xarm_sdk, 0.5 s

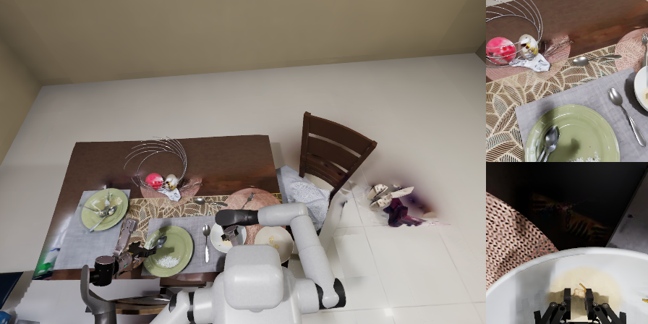R 340 91 23, 0 0 -100, -34 94 0, 16. L 255 438 281, 53 -21 -82, -36 -93 1, 71. Camera -82 22 1373, 55 -2 -83, -8 -100 -3
right.set_servo_cartesian([340.1, 90.5, 22.9, -179.9, 0.1, -160.3])
right.set_gripper_position(189)
left.set_servo_cartesian([255.0, 437.8, 281.3, 179.6, -34.7, -20.9])
left.set_gripper_position(850)

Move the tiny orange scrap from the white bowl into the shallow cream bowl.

right.set_servo_cartesian([341.1, 91.8, 80.3, -179.8, 0.1, -160.3])
right.set_gripper_position(32)
